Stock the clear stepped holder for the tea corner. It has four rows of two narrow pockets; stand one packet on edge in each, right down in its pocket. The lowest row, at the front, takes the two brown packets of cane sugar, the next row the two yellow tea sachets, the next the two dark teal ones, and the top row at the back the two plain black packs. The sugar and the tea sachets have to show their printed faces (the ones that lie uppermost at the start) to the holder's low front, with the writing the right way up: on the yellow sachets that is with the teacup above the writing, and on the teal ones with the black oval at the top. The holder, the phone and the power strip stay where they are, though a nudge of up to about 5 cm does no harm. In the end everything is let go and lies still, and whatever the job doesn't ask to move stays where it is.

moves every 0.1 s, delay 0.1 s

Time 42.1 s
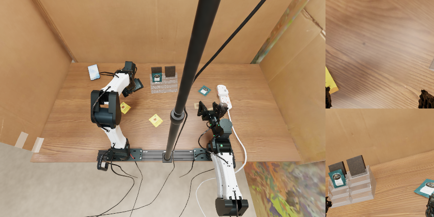C562 R563676356483499599592536516086 L448702390501597524581485556079

L450505471469476477500
L456509476472479482500
L474516487483487488500
L487522498493493493500
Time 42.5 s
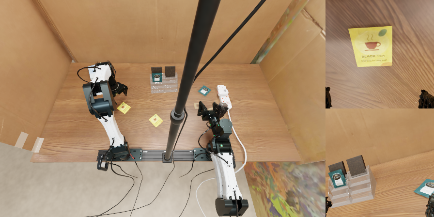C562 R563676356483499599592536516086 L431707377516598486562501579079

L497518503499497495500
L501516503501498496500
L502512499500498496500
L503506498499498496500
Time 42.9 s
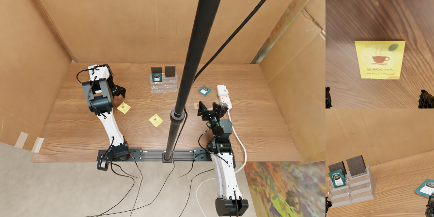C562 R563676356483499599592536516086 L430712378517598486561501579079

L502502499500498496500
L502500500500498496500
L502500499500498496500
L502500500500498496500
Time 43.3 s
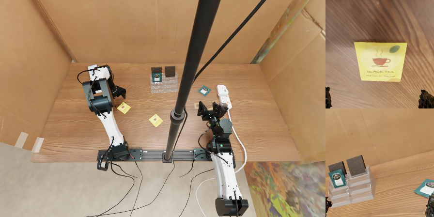C562 R563676356483499599592536516086 L430713378517597486561501579079

L501501500500499497500
hold
hold
hold
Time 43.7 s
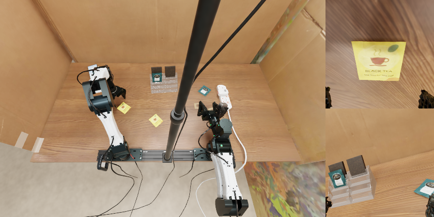C562 R563676356483499599592536516086 L431714378520597486560499580079

hold
hold
L500510501501499500500
L501521501
L502529499
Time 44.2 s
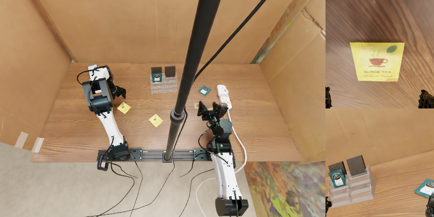C562 R563676356483499599592536516086 L431715379520597488560498580079

L504531495
L503526496
L503520496
L502514497
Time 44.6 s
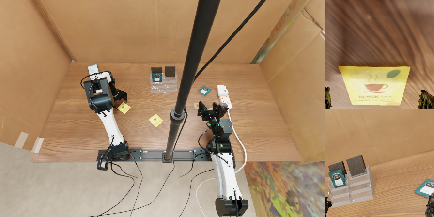C562 R563676356483499599592536516086 L431724378521597487560498580079

L502512497
L502510498
L502508498
L502506498
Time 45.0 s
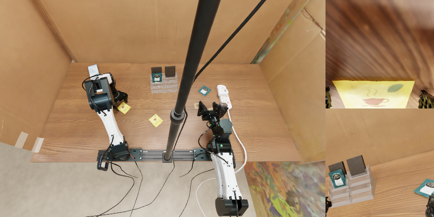C562 R563676356483499599592536516086 L431728378521597487560498580079

L502506498
L502506497499499500481
L502506497499499500481
L502506497499499500490
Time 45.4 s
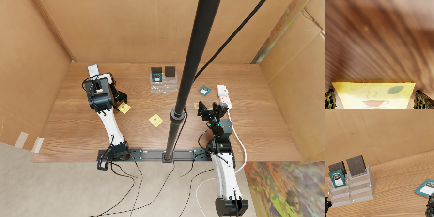C562 R563676356483499599592536516086 L431728378521597487560498580064

L502506497
L502496497
L502487497
L501478498500500500507
L500471501
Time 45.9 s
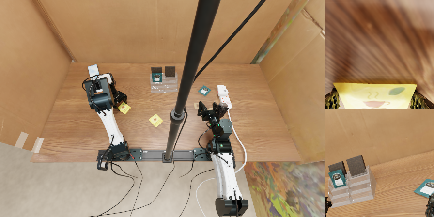C562 R563676356483499599592536516086 L431727377522596485560499580064

L498473508504500502500
L496476514507500503500
L497479513507500503500
L497480511506500503500
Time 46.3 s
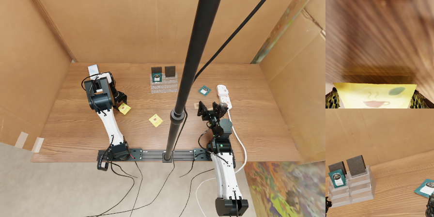C562 R563676356483499599592536516086 L432725375523596482560501580064

L497481511506500503500
L497481511507500503500
L497484510506500503500
L499490506503500502500
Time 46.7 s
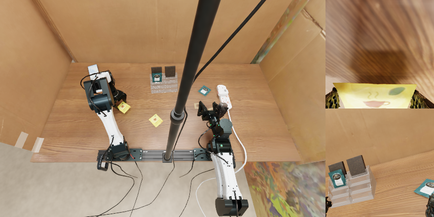C562 R563676356483499599592536516086 L431721377521597486560498580064

L500497502
L501501499
L500502499
L500502499
L500502499
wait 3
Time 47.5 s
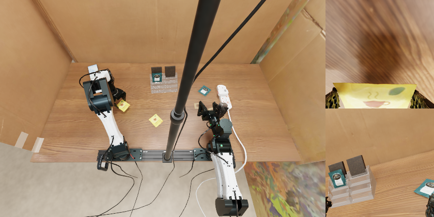C562 R563676356483499599592536516086 L431720378521597488559497580064

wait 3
L509500502504502501500
L519499506509504502500
L536489518520510506500
L549477527528514509500
L559467535534518512500
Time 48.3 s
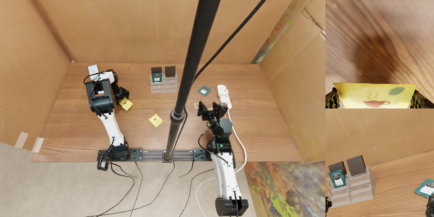C562 R563676356483499599592536516086 L438719384516599502565488575064

L561465536534519515500
L559469534533520518500
L555473532532519522500
L552481531530518527500
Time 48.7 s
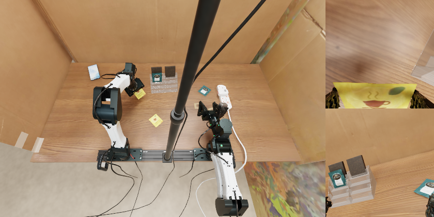C562 R563676356483499599592536516086 L461706401510589544583469546064

L549486532529517531500
L546482535530514533500
L542482537529510535500
L530496530523506533500
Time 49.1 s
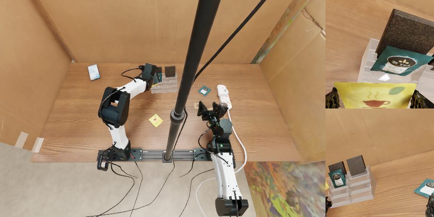C562 R563676356483499599592536516086 L484694416505564577596475515064

L522500526519503529500
L507508516512500520500
L498516509505499513500
L495521502501499509500
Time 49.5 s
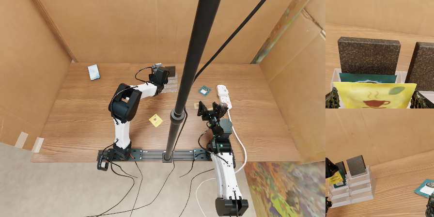C562 R563676356483499599592536516086 L493694424497545589600494506064

L496527497499499507500
L496526495498499506500
L496525493497500505500
L497522493497500505500
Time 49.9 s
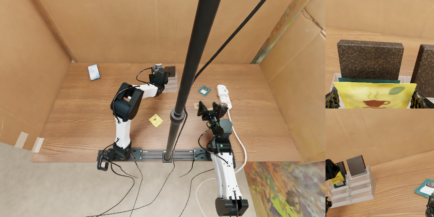C562 R563676356483499599592536516086 L493696425495543590600496507064

L498519494497501505500
L498519494497501505500
L498519494497501505500
L498517494497500504500
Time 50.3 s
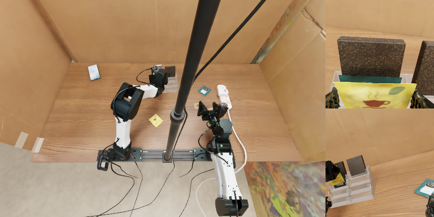C562 R563676356483499599592536516086 L493697425495543590600497507064

L499510497498500503500
L499502499
hold
hold
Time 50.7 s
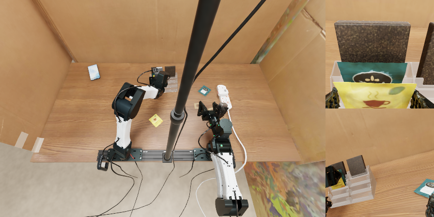C562 R563676356483499599592536516086 L492701423494545589600501507064

R503500508493502503500 L499504500499500498500
R507501517486503506500 L498508500498499497500
R511506531474506509500 L497514500500499498500
R515507540469509512500 L498519501501499498500
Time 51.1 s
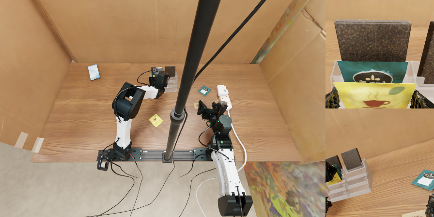C562 R565680361486516598591541506086 L492702424494544589600500507064

R517510550463512512500 L498522499501500499500
R519513556460514512500 L498521498501500500500
R522512562459516509500 L498515498
R524511565460516506500 L498512499
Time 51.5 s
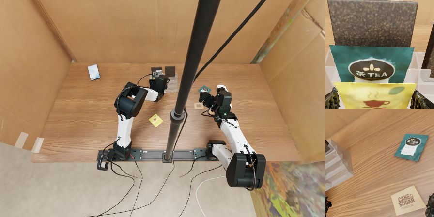C562 R570689377491565576584546471086 L492708423494542590600499507064

R524509563464515502500 L499507500
R523509562467513499500 L499504500
R522511556471511497500 L499503500500500501514
R522512553474509495500 L499503499499500501512
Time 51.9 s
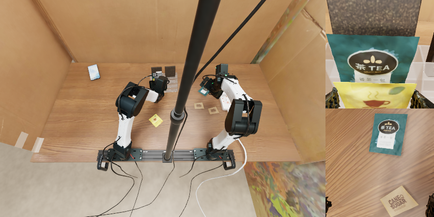C562 R575694396495593537578527443086 L492709423494542590600499507069

R521513546477507495500 L501491503502500499506
R520514543480505494500 L503479507504500498500
R517517537484503495500 L502481496503500498500
R515520534487502495500 L502482484501499498500
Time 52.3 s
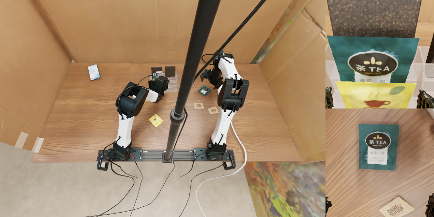C562 R579698408498599511576508435086 L492709423494542591600499507076

R511525524493501496500 L498478469499501498500
R509531517497501497500 L495469461498503498500
R507527506498501497500 L480462453494504498500
R506523505 L468462447490506498500
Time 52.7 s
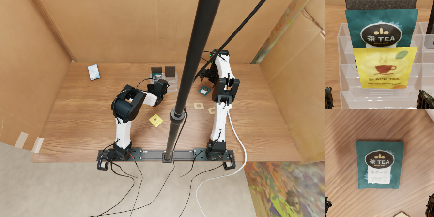C562 R581706415500600501575501434086 L489708412494548587600504505076

R506517501 L464466442488509497500
R505513495497501498500 L463470442487511495500
R505507497 L465476441486512495500
R505506497 L468480440485514495500
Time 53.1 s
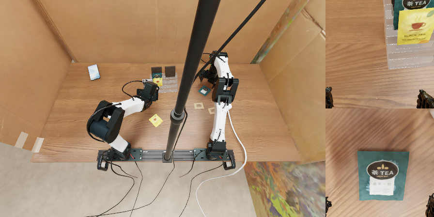C562 R581710416501600502576501434086 L472700387497566575600508497076

R505505497 L471483442486514495500
R505505498 L473484443487514495500
R504504498 L482486456490512494500
R503502499 L489487468494511494500
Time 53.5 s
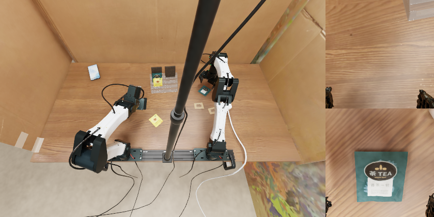C562 R581711416502600501575500434086 L460696369502578563599506489076

R502502499 L499491483497509494500
R502502499 L504491493500507495500
R501502499 L506492498502504495500
L504492499502502496500
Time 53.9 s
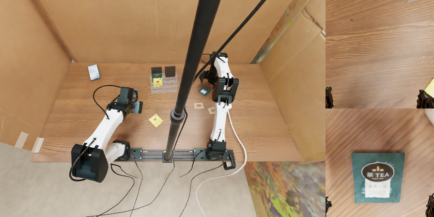C562 R582711416502600501575499434086 L457696363508581558598504482076

L503492499502501496500
L502493499501501496500
L502494499501501497500
L502495501
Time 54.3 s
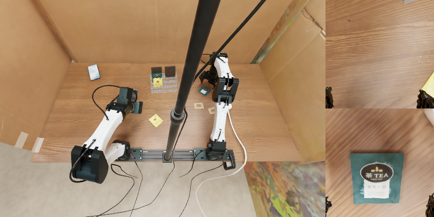C562 R582711415502600501575499434086 L458695362510581558598502481076

L502495502
L500496502
L500496502
L500496502
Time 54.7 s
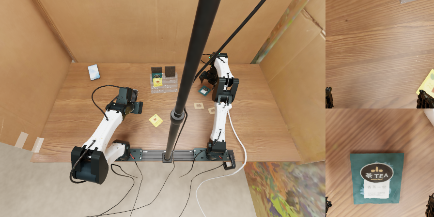C562 R582711415502600501575499434086 L458695362512581558598500480076

L500496502
L500496502
L500496502
L500497501
hold
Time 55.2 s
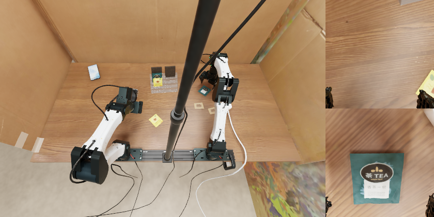C562 R582711415502600501575499434086 L458694363512580558598500480076

hold
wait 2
R499509501500499501500
R500518501500498501500
R500526499
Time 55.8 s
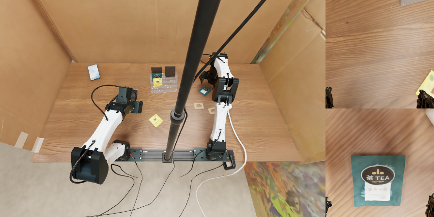C562 R582714416503600502575499434086 L458694363512580559598500480076

R500530497498497501500
R500525497498497501500
R500520497498498501500
R500518497
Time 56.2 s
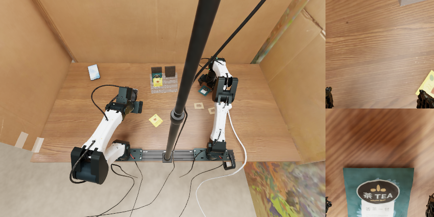C562 R582720416503600502575499434086 L458694363512580559598500480076

R500518497
R500517497
R500515497497498501500
R500512497498498501477
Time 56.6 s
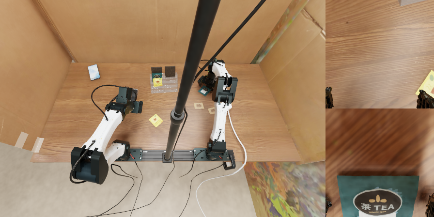C562 R583724416502600502576499434086 L458694363512580559598500480076

R500509498498498501477
R499508498498499501488
R498507498499499501494
R498497498499499501495
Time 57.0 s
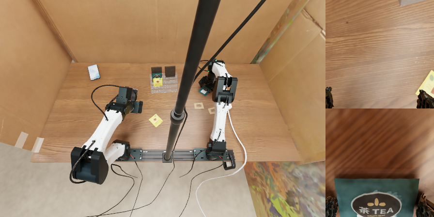C562 R583724416503600501576499434069 L458694363512580559598500480076

R498488498499500501495
R498479499499500501505
R499470502
R499474509504499501500
R499483508504499501500
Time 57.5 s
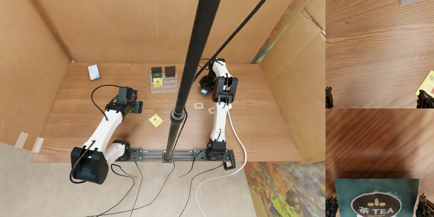C562 R583720415503600499576497435068 L458694363512580559598500480076

R499488505503500501500
R499489505503500501500
R499489505503500501500
R499489504
R499489505
R499490504
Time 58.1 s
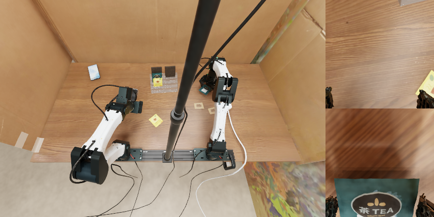C562 R583719415502600499576498435068 L458694363512580559598500480076

R500492503
R500494502
R500494501
R501494501
R501495501
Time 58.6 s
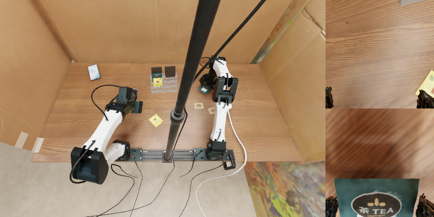C562 R583718416502600500576499434068 L458694363512580559598500480076

R501497501
hold
hold
hold
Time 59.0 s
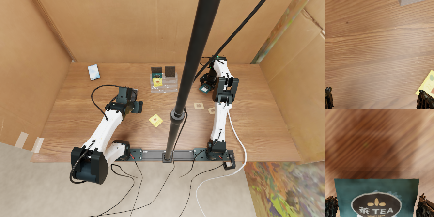C562 R583717416502600501575500434068 L458694363512580559598500480076

R485498496503496499500
R471496493506492499500
R448484486514485498500
R428475483521478497500
R417468478525474495500
